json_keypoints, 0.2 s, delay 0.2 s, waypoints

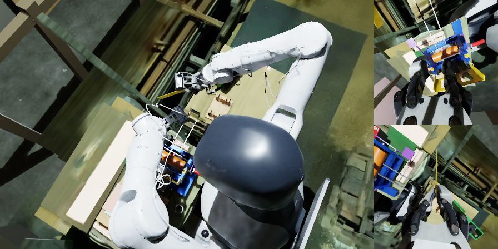R 404 -317 284, 52 25 -82, 56 -82 11, 3. L 354 -79 313, -8 -26 -96, -92 39 -3, 31. Camera 150 125 1337, 15 -27 -95, -87 -50 0
{"right": {"points": [341.9, -346.5, 382.6, 397.2, -307.6, 282.8, 410.2, -326.4, 285.4]}, "left": {"points": [364.2, -47.0, 428.1, 330.7, -68.7, 312.1, 377.5, -88.6, 313.4]}}

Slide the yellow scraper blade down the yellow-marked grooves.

{"right": {"points": [305.7, -306.4, 331.5, 354.4, -219.8, 263.5, 371.2, -230.6, 264.7]}, "left": {"points": [366.0, -48.1, 436.2, 330.7, -69.7, 320.8, 377.5, -87.7, 320.7]}}
